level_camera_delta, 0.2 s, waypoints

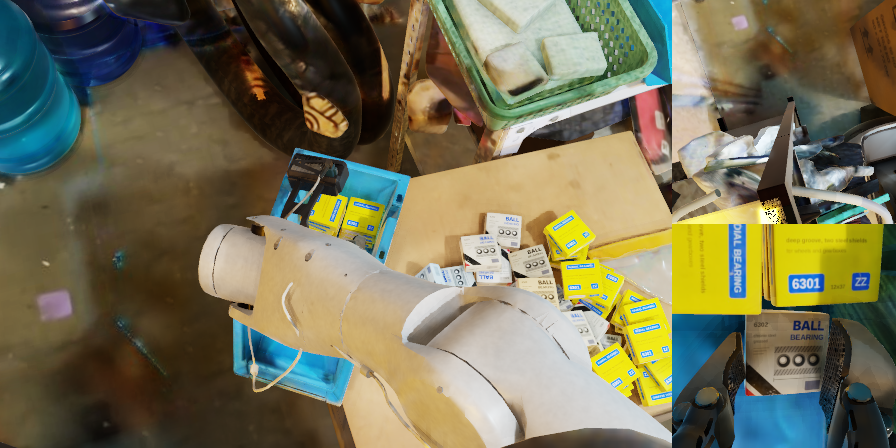R 7 980 331, 35 86 37, 92 -26 -28, 43. L -375 542 183, -1 83 56, 100 3 -3, 121. Camera 1016, 0 94 35, 100 0 0

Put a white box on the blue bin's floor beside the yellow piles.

R502499500500501498490
